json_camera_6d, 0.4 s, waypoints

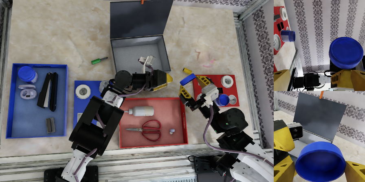R 191 -29 708, -52 -82 24, 85 -52 7, 60. L 114 -34 753, 100 2 9, 10 -17 -98, 73. Camera 860, 19 -21 -96
{"right": {"position": [0.191, -0.029, 0.708], "rotation": [-0.068, -0.237, -0.969, 0.849, -0.524, 0.069], "gripper": 0.060}, "left": {"position": [0.114, -0.034, 0.753], "rotation": [0.002, -0.986, 0.169, 0.095, -0.168, -0.981], "gripper": 0.073}}

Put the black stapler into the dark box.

{"right": {"position": [0.214, -0.017, 0.729], "rotation": [-0.341, -0.480, -0.808, 0.772, -0.633, 0.051], "gripper": 0.019}, "left": {"position": [0.073, -0.012, 0.707], "rotation": [0.001, -0.997, 0.079, 0.356, -0.073, -0.932], "gripper": 0.067}}
